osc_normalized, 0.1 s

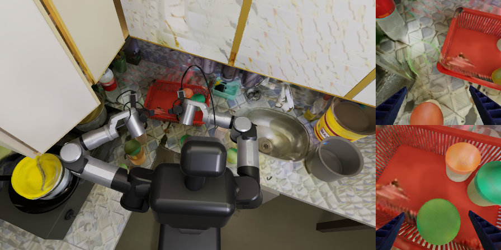R 529 85 115, 61 19 -76, 25 -97 -4, 103. L 433 306 207, 67 13 -73, 20 -98 0, 102. Camera -193 20 1269, 47 1 -88, 5 -100 1

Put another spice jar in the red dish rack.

[-0.006, 0.001, 0.014, 0.059, 0.011, 0.100, -0.99, 0.000, 0.000, 0.000, 0.000, 0.000, 0.000, -1.00]
